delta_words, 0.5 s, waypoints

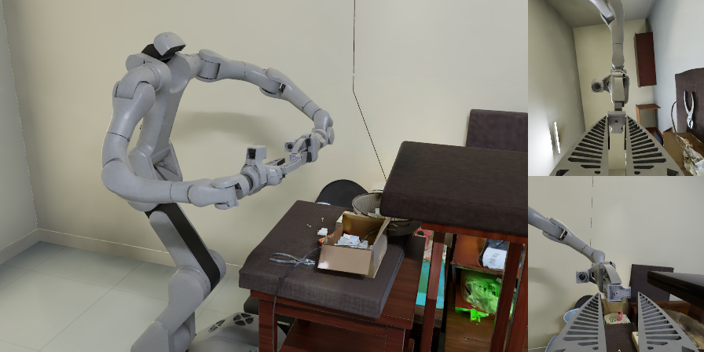R 87 559 1668, 59 1 81, 80 -12 -58, 57. L 107 557 1707, -36 -4 -93, 9 99 -7, 26. Camera 823, 0 34 94, 100 0 0

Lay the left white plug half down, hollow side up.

R right 9 away 13 tipaway 0 open 1 L left 1 down 3 away 2 tipaway 0 close 3
